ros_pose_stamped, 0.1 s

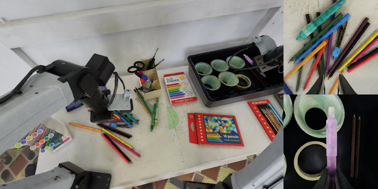R 500 -445 129, 48 -13 -87, 35 -88 32, 10. L 227 156 123, 8 -7 -99, -97 -25 -6, 18. Camera 58 -1 567, 51 9 -86, 10 -99 -4
right_pose: {position: {x: 0.4999, y: -0.4447, z: 0.1288}, orientation: {x: 0.944, y: 0.211, z: 0.226, w: 0.117}}
right_gripper: {position: 0.0097}
left_pose: {position: {x: 0.2274, y: 0.1555, z: 0.1234}, orientation: {x: 0.789, y: -0.613, z: 0.050, w: 0.002}}
left_gripper: {position: 0.0182}

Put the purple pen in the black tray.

right_pose: {position: {x: 0.5085, y: -0.4789, z: 0.1088}, orientation: {x: 0.947, y: 0.206, z: 0.223, w: 0.105}}
right_gripper: {position: 0.0000}
left_pose: {position: {x: 0.2219, y: 0.1473, z: 0.1037}, orientation: {x: 0.753, y: -0.657, z: 0.023, w: 0.001}}
left_gripper: {position: 0.0173}
